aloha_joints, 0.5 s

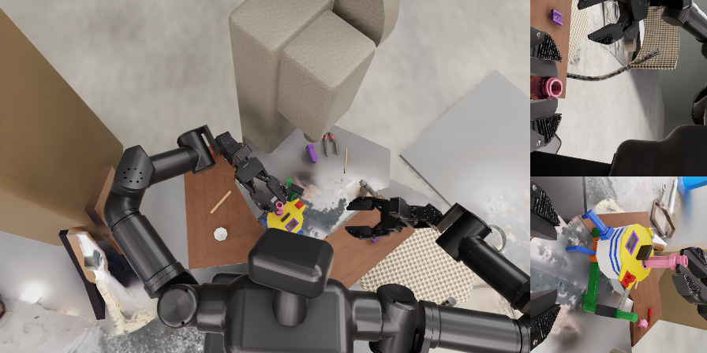R joints 140 -79 -111 -127 -49 -8 43, 280 -199 181, 6 82 -57, 100 -8 0, 55. L joints 83 139 54 -91 74 -31 -76, 296 24 242, -66 -71 -24, -73 68 0, 24. Camera 20 58 1302, 32 1 -95, 6 -100 1
[1.457, 2.421, 0.945, -1.584, 1.284, -0.547, -1.326, 0.29, 2.435, -1.381, -1.932, -2.223, -0.851, -0.146, 0.750, 0.66]

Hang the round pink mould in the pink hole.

[1.475, 2.430, 0.942, -1.565, 1.275, -0.561, -1.322, 0.00, 2.435, -1.381, -1.932, -2.223, -0.851, -0.146, 0.750, 0.66]
